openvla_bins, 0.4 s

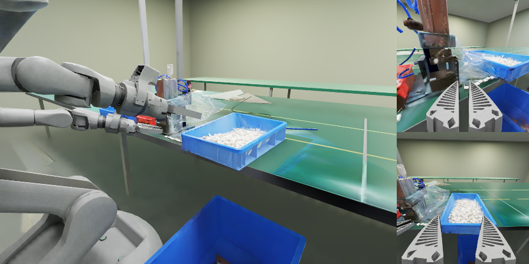R -47 -64 701, 62 11 77, 75 21 -63, 119. L -192 -10 1019, 91 14 39, 34 29 -90, 28. Camera 342, 0 -95 -31

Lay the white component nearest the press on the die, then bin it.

128 128 128 128 128 128 253 136 133 128 128 130 128 62
